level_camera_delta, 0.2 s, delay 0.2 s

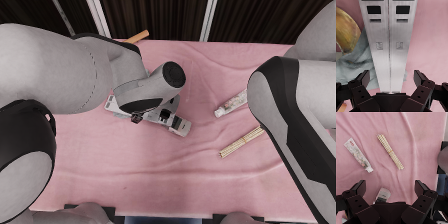R 254 554 220, -1 100 -3, -5 -3 -100, 85. L -100 792 321, -38 92 11, -30 -1 -95, 78. Camera 853, 1 93 36, 100 -1 0

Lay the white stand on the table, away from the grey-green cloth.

L500522503501500500501
